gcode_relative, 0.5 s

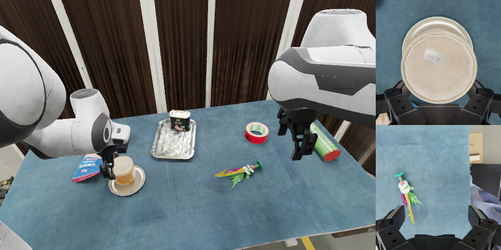R 330 -256 298, -2 -1 -100, -100 -2 2, 85. L 443 284 92, 0 0 -100, -100 1 0, 74. Camera -53 23 740, 74 -2 -67, -5 -100 -3

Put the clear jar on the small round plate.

T2 G91 G1 X0.7 Y0.9 Z-22.3 A0.0 B0.0 C0.0 S34.1
